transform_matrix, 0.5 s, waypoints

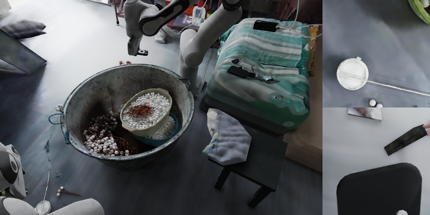R 294 -404 290, -1 0 -100, 30 -95 -1, 43. L 306 432 218, -5 0 -100, 84 -55 -4, 77. Camera -321 485 1065, 29 -57 -77, -89 -46 0
right matrix: 0.954 0.299 -0.009 0.294 0.299 -0.954 0.004 -0.404 -0.008 -0.007 -1.000 0.290; gripper: 0.043
left matrix: 0.546 0.836 -0.048 0.306 0.837 -0.547 0.004 0.432 -0.023 -0.042 -0.999 0.218; gripper: 0.077

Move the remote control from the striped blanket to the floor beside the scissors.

right matrix: 0.991 -0.131 -0.021 0.340 -0.131 -0.991 0.007 -0.568 -0.022 -0.004 -1.000 0.164; gripper: 0.036
left matrix: 0.547 0.836 -0.048 0.306 0.837 -0.547 0.004 0.432 -0.023 -0.042 -0.999 0.218; gripper: 0.078
